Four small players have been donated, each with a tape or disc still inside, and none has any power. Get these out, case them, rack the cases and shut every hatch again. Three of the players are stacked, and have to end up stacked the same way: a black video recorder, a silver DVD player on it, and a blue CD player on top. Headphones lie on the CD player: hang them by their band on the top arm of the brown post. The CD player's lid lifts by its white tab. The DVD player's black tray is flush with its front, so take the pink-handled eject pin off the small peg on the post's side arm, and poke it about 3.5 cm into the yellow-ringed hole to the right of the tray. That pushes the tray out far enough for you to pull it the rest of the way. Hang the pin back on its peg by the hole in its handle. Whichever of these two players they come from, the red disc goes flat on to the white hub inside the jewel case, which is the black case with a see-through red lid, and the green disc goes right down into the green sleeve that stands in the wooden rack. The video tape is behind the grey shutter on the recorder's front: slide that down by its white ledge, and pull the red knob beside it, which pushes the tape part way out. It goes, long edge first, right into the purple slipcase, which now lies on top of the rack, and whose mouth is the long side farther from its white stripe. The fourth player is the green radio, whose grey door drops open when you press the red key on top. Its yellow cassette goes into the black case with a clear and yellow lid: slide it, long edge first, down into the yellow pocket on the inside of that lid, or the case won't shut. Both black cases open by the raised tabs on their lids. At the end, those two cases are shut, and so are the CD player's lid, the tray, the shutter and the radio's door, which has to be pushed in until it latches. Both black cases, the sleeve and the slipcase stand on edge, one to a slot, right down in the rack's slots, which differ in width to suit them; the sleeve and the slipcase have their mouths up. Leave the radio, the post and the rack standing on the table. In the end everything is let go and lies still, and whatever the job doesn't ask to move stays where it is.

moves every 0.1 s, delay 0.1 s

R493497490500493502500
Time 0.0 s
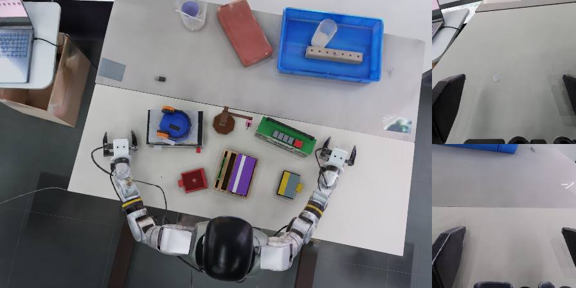C580 R610829313542532585590478463082e566801234 L413826321480537591596524512081e441803237

R487493480501486504500
R480494471501481506500
R478493470501481506500
R476491471502481505478
R476492471502482505478
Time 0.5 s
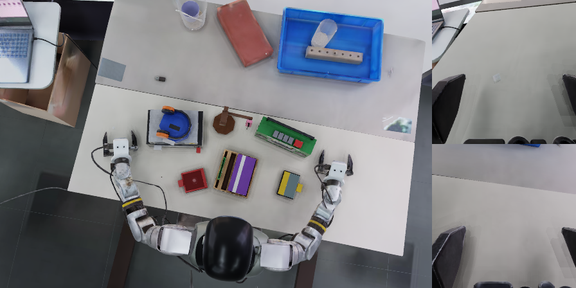C580 R601831299514538591598486490067e567802220 L413826321480537591596524512081e441803237

R483491479503487503487
R484490479503488502476
R482491475502487502477
R485491477502489502488
R483490477502488502476
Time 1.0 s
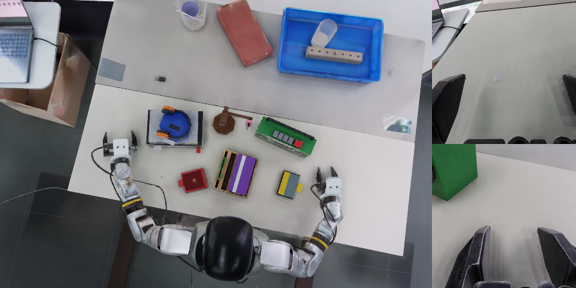C580 R592831288495540591599491509038e567801210 L413826321480537591596524512081e441803237

R483490476502488502477
R483492475501488501488
R491491486502493500500
R494492489502495500484
R494494489502496500484
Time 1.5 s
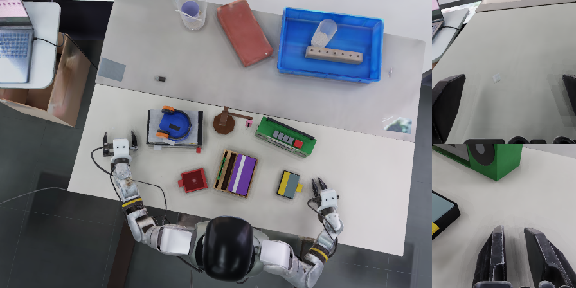C580 R584831279480541589597495525005e566798203 L413826321480537591596524512081e441803237

R494495487501496500495
R495494489502496500500
R497495491502497500500
R498495493502498500500
R499496492501499500500
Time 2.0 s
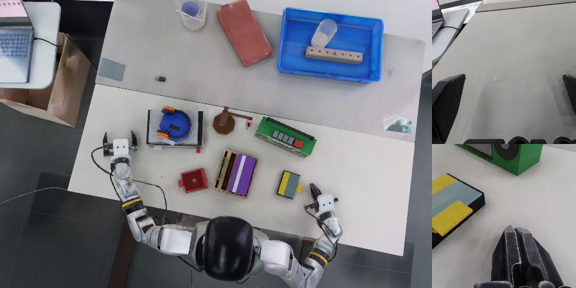C580 R581831275473542587595496532000e566797200 L413826321480537591596524512081e441803237

R499496492501499500500
R498496493501498500500
R500495495
R501495497
R503495498
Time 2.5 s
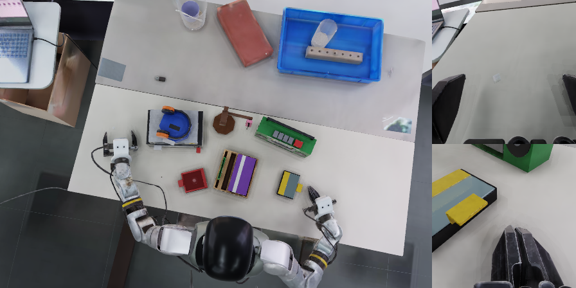C580 R579832273469543585594497535000e565797199 L413826321480537591596524512081e441803237

R503495499
R504496498
R504496498
R504496499
R503497500
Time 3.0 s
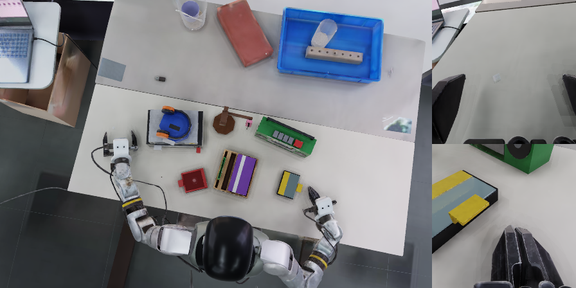C580 R579831272470542586594496535000e565797199 L413826321480537591596524512081e441803237

R502499500
hold
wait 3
R494501493500497501500
R489502489499495501500
R487502487499495501500
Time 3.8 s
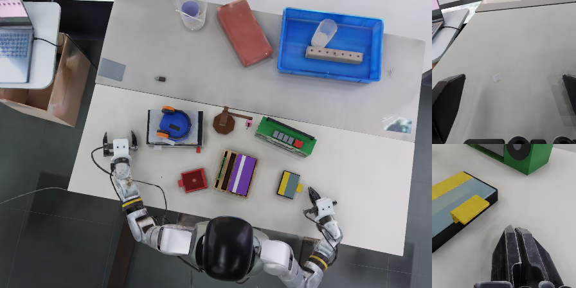C580 R578831270468542585593497537000e565796198 L413826321480537591596524512081e441803237

R487501490499495501500
R488500492500495501500
R490501493499495501500
R490501494499496501500
R490501494499496501500
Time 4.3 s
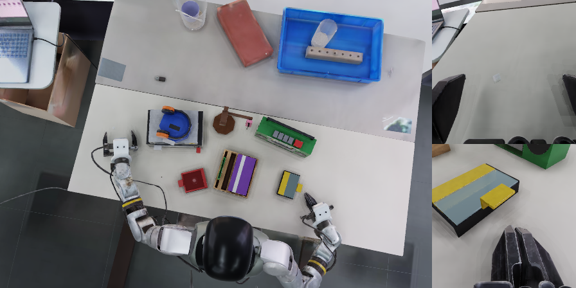C580 R575831266463543583591498541000e564795195 L413826321480537591596524512081e441803237

R490501494500496501500
R491501495499497501500
R494501497
R496501498
R497502499
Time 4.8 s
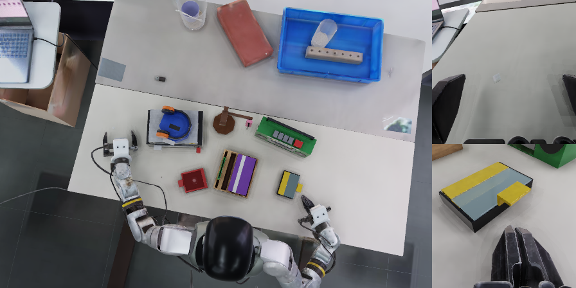C580 R572831265461543581590498544000e563795194 L413826321480537591596524512081e441803237

R498502499
R498502499
R498502499
R498501499
hold
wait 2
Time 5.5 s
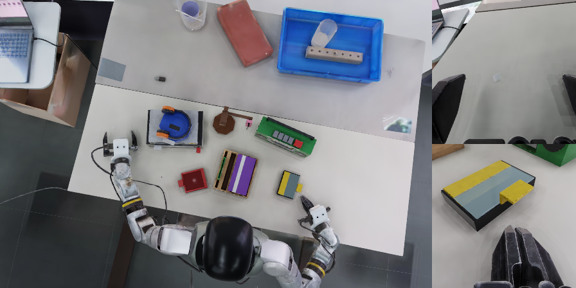C580 R572831264460543581590499545000e563795194 L413826321480537591596524512081e441803237

hold
R497500507
R493500513500499501500
R492500516
R493500515
R496501509
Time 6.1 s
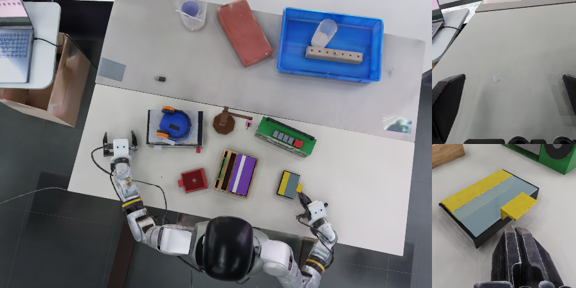C580 R569831269458541581589501545000e564795196 L413826321480537591596524512081e441803237

R498502504
R499496501
R499490501
R499484501
R500480503
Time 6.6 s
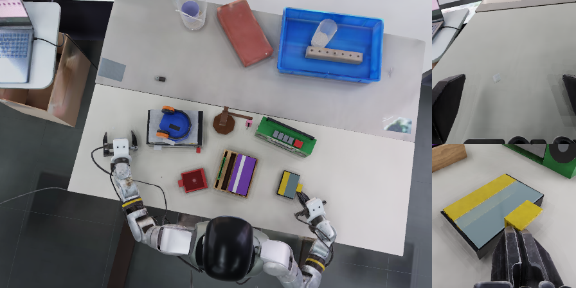C580 R568828269458544579589501546000e565794195 L413826321480537591596524512081e441803237

R497475504
R493472505
R488471507
R485472508
R481476509
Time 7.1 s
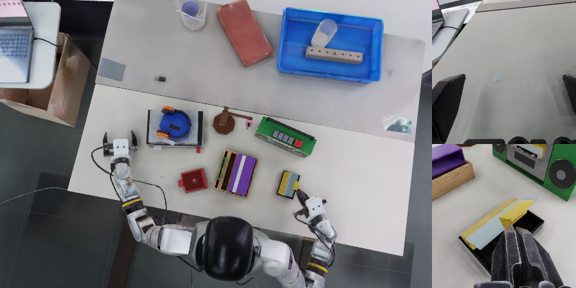C580 R563818271458543580589501546000e566790192 L413826321480537591596524512081e441803237

R479479510
R476485510
R477490509
R482495506
R484498505
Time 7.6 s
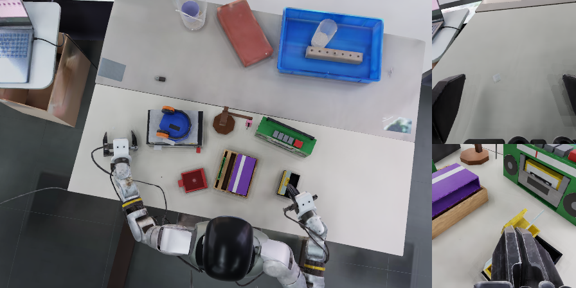C580 R554813274459543580589500545000e566789191 L413826321480537591596524512081e441803237

R486500505
R487500505
R490501505
R493501504
R494502503
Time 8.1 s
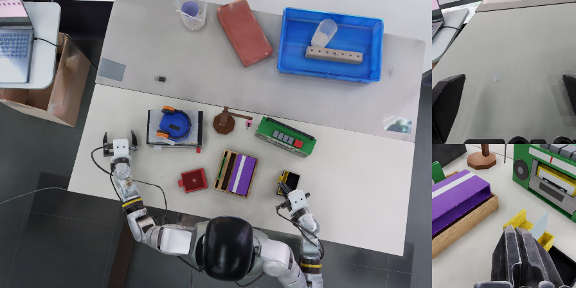C580 R550813276458543580589502546000e567790192 L413826321480537591596524512081e441803237

R493502503
R493502503
R493502503
R496502502
R498501502
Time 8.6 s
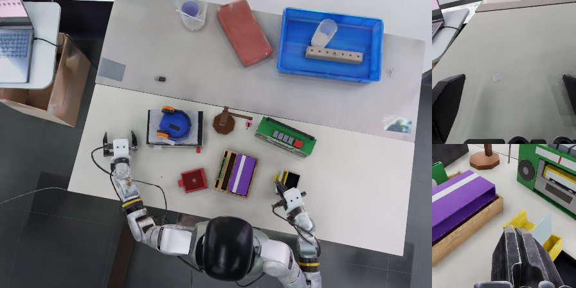C580 R547814277458543580589502546000e567790193 L413826321480537591596524512081e441803237

Re502498500
Re502497500
hold
hold
hold
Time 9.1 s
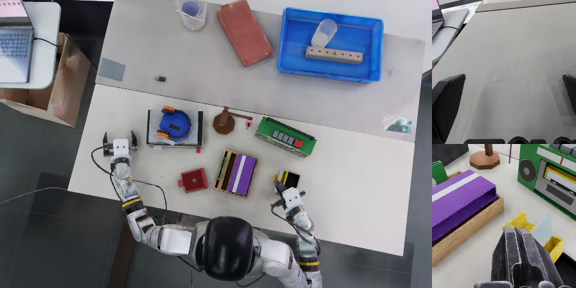C580 R547814277458543580589500546000e567790193 L413826321480537591596524512081e441803237

hold
R507495491501500499500
R512491483
R521483493501501499500
R525475510
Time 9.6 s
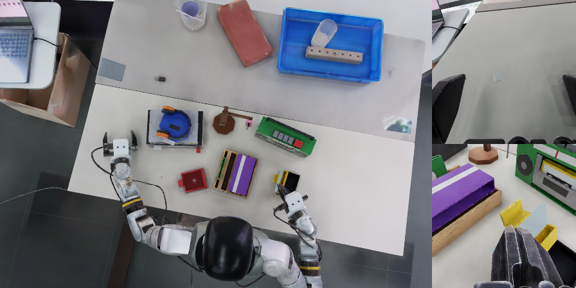C580 R551813273460544580589499545000e568788192 L413826321480537591596524512081e441803237

R523480526501502500500
R521487533499503501500
R518491536498503501500
R513497522497503501500
R511499522496504501500
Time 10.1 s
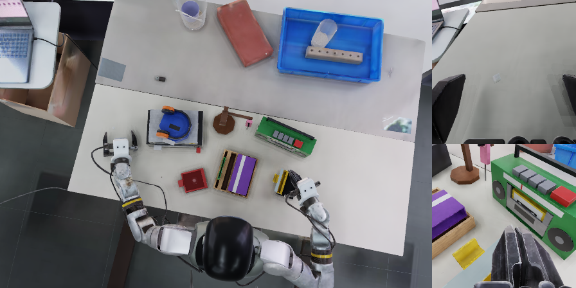C580 R558805287461543582590498544000e575788203 L413826321480537591596524512081e441803237

R512496528496504500500
R514492535497503499500
R512497523496503500500
R511502518496504500500
R509501518497504500500
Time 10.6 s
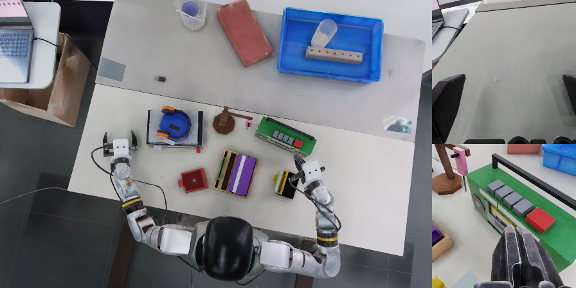C580 R562804299464546581591499541000e580787216 L413826321480537591596524512081e441803237

R509499520498503499500
R509500516498503500500
R508499513
R508498511499502499500
R507497510
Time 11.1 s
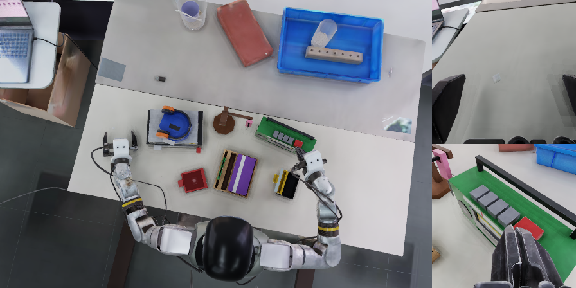C580 R563804304466548581592501539000e581787222 L413826321480537591596524512081e441803237

R507497509499502498500
R507497509
R507496510
R507495507
R506495505
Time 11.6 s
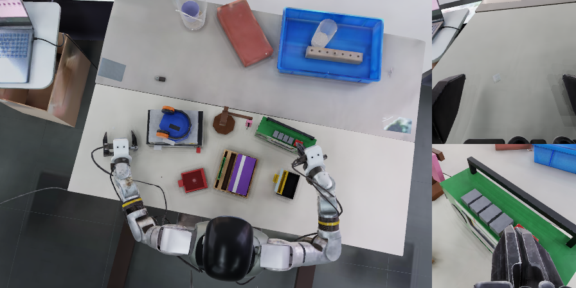C580 R564805307467550580593501538000e581786225 L413826321480537591596524512081e441803237

R505495503
R504494503
R503492503
R503492503
R503494503
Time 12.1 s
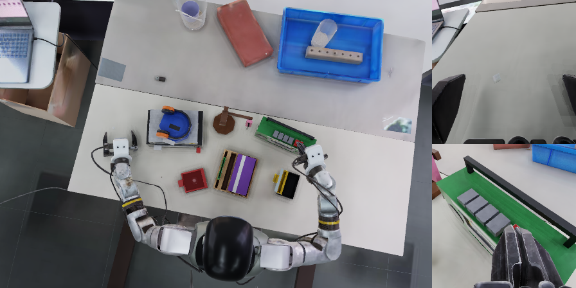C580 R565805307467550580593501537000e581786225 L413826321480537591596524512081e441803237

R503495502
R502497501
R501498500
hold
hold
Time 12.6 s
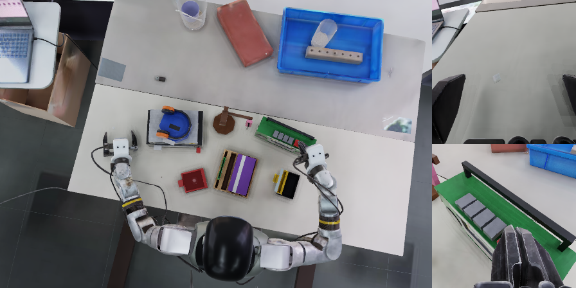C580 R565804308468549581593500537000e581786226 L413826321480537591596524512081e441803237

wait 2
R500505500
R500509500499501500500
R501510500
R500511499
R501511499
R500511500
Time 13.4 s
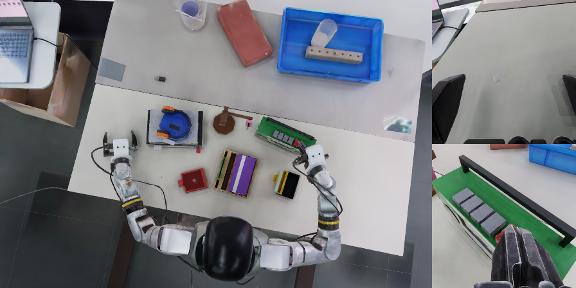C580 R566806308469550581593500536000e580787225 L413826321480537591596524512081e441803237

R499511500
R499510500
R499508499
R499506499
R499505499
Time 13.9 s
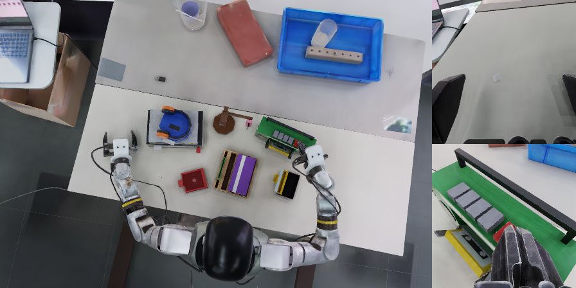C580 R566808308469549581593499536000e580788225 L413826321480537591596524512081e441803237

R499505499
R499505499
R499505499
R499504499
R499503499
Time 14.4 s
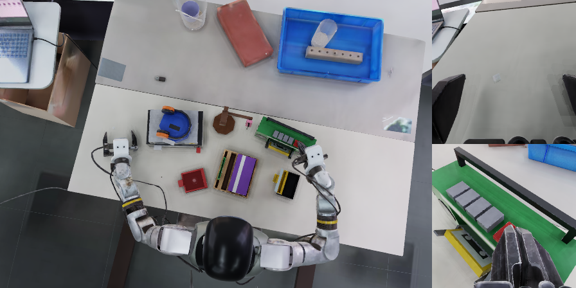C580 R566809308469549581593499536000e580788225 L413826321480537591596524512081e441803237

R499503498
R499503498
R499502499
R499502499
R499502499
R499502499
R499502499
R499502499
R501490493
R503480488
R500477488498495494514
R495475494499489488507
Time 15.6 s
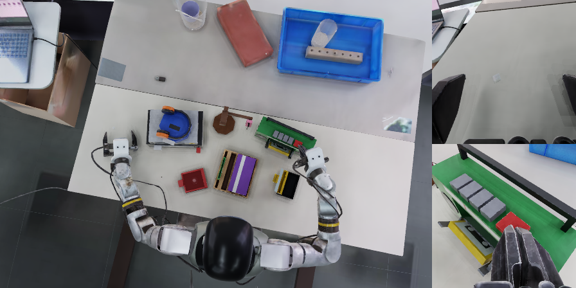C580 R567807304470555578593499537003e581785224 L413826321480537591596524512081e441803237

R487482496499486483506
R481491496498486482500
R478499497498488481507
R479504498498489480505
R480508499498491478507
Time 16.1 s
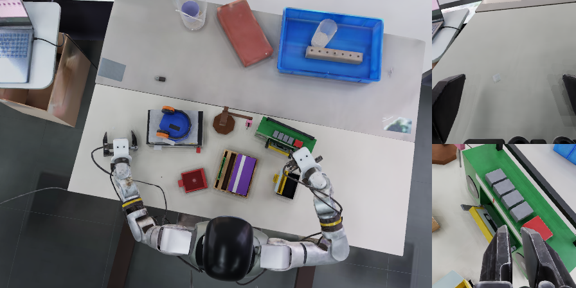C580 R558806301470567568581480556012e584778228 L413826321480537591596524512081e441803237

R482509500499493477506
R485509501500494476508
R486511501500494477506
R488510502501494476500
R490510502501495478500
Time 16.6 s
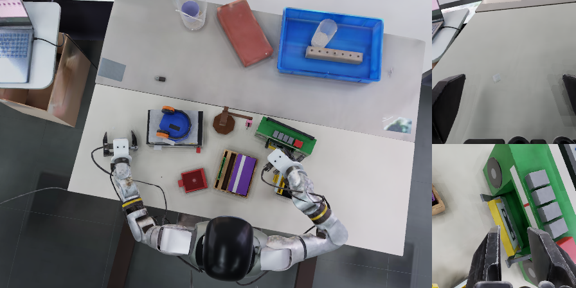C580 R549812300489577562561456566022e581777239 L413826321480537591596524512081e441803237

R495506503502497484500
R499505503502497485500
R498502505504496486500
R496502505504495486500
R497500505504497491500e496493511
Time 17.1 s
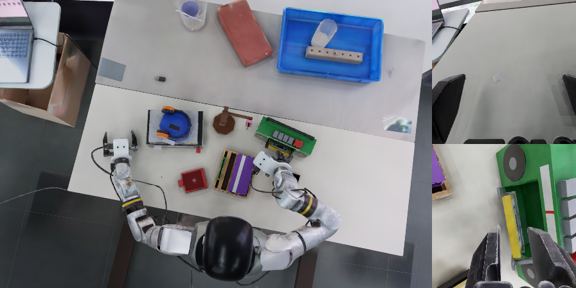C580 R548816299503578562545444569022e578777247 L413826321480537591596524512081e441803237

R497498506504496491500e496491512
R496501504502495491500
R495504504502495489500
R497502504502496491500
R499497507504498494500
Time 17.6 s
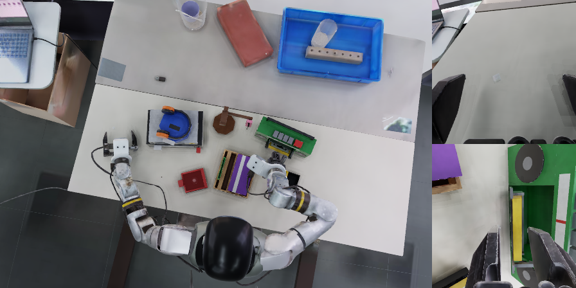C580 R547819298509578561533439572022e576776251 L413826321480537591596524512081e441803237

R500494508504500498500
R498493508504500500500
R499492508505500501500
R498492509505499501500
R498493507504499501500
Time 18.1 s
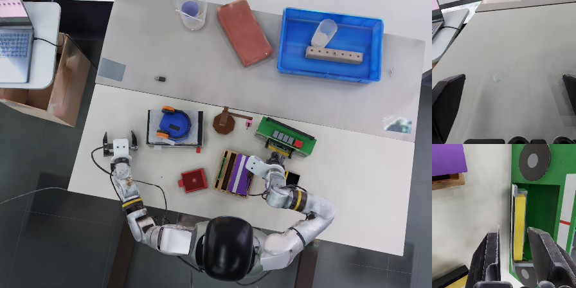C580 R547819299511577563531437571022e575777252 L413826321480537591596524512081e441803237

R499495505
hold
hold
hold
hold
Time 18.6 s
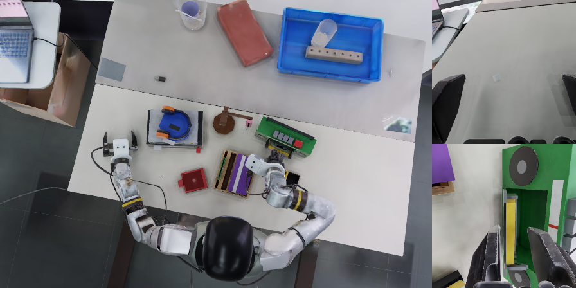C580 R547817300511576564531436570022e575776252 L413826321480537591596524512081e441803237

R501507505501500499500
R503515510502501499500
R504518512
R502517511
R501512509
R500509507
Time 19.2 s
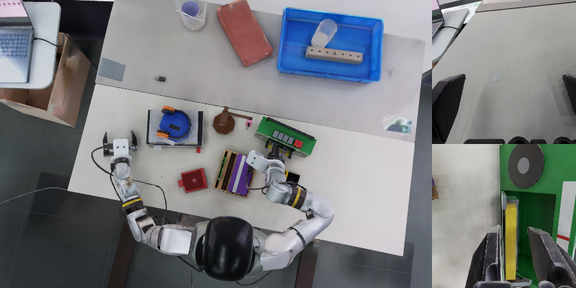C580 R548823305512574566531434568022e574777252 L413826321480537591596524512081e441803237

R499505503
R498503501
R498501500
hold
R499501499500499500494
R499501499500499500494
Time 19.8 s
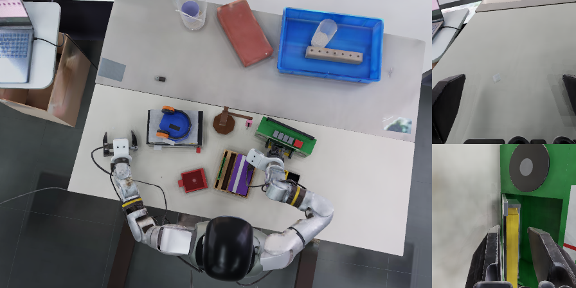C580 R548824306512574566531434568019e574778253 L413826321480537591596524512081e441803237

R499500500500499500489
R499500500500500500490
R500500499500500500492
R500500500500500500494
R500500500500500500495
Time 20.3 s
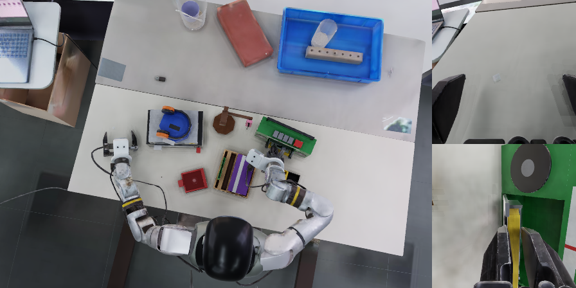C580 R548824306512574566531434569010e574778253 L413826321480537591596524512081e441803237

R500500500500500500495
R500500500500500500504
hold
R498495495
R495489491
R493483485
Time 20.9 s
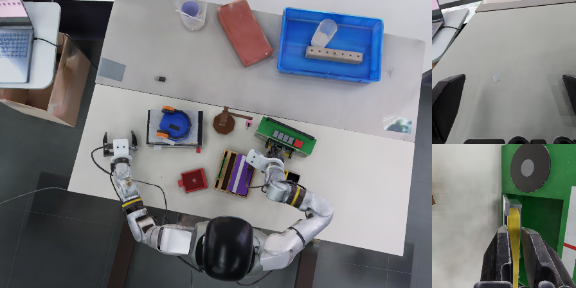C580 R547822304512574566530434569010e574775253 L413826321480537591596524512081e441803237

R492480483e498496504
R492473482496496498500e500478508
R493468482493491496500
R494470480488487494500
R494478477484486493500
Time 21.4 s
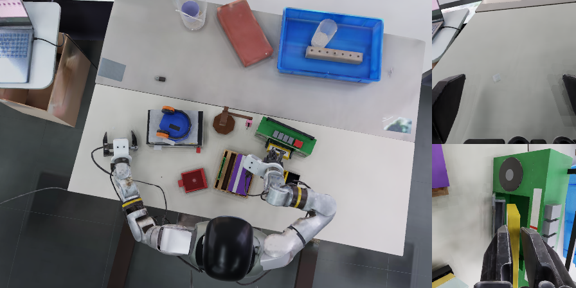C580 R545808299510575565521435573010e574766255 L413826321480537591596524512081e441803237

R493485477482485493500
R494492476480485493500e497452491
R497494479481485492500e497458488
R497497480481485493500
R501501481481486493500
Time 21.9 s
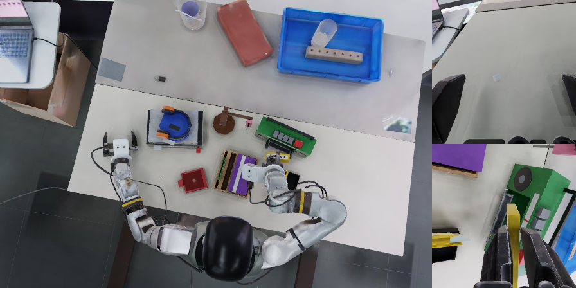C580 R542800290505589545492455589010e574746251 L413826321480537591596524512081e441803237

R503499484483486493500
R504498487484485493500
R505496489484485493500
R506496489484484493500
R507496489485484493500
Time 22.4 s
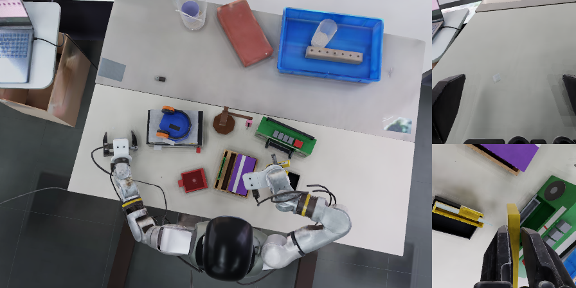C580 R543798284506596526469477592010e574741247 L413826321480537591596524512081e441803237

R509497490486484493500
R509496490486484493500
R510497491486484494500
R510498491486484494500
R511500491486484495500
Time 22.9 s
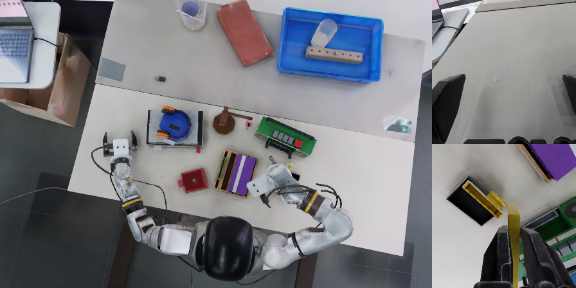C580 R546796279511599509444499583010e575741245 L413826321480537591596524512081e441803237

R511501490486483495500
R510504490486483495500
R509506491487483495500e495497506
R507511491487483496500e493496509
R506514491487483496500
